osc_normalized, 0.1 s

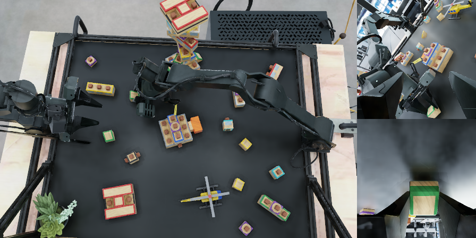R 128 163 25, -3 64 -77, -100 -5 0, 31. L 1 235 203, -1 -94 -34, -62 27 -73, 56. Camera -223 -13 959, 28 2 -96, 5 -100 0

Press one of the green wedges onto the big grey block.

[-0.017, -0.017, 0.044, 0.007, -0.028, 0.020, 1.00, 0.000, 0.000, 0.000, 0.000, 0.000, 0.000, -0.45]
